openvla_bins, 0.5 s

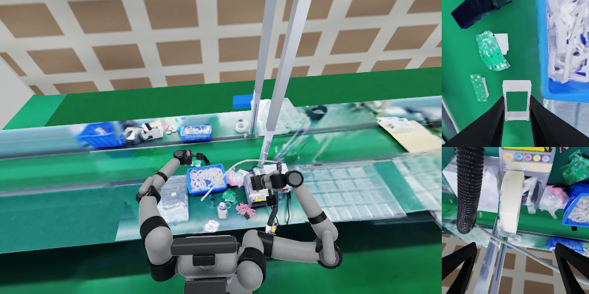R 216 169 947, 7 14 99, -98 20 4, 89. L -216 105 1271, 4 46 89, 1 89 -46, 28. Camera 1160, -3 -63 -78

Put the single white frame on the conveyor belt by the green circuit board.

128 128 128 128 128 128 253 145 124 167 142 125 120 65
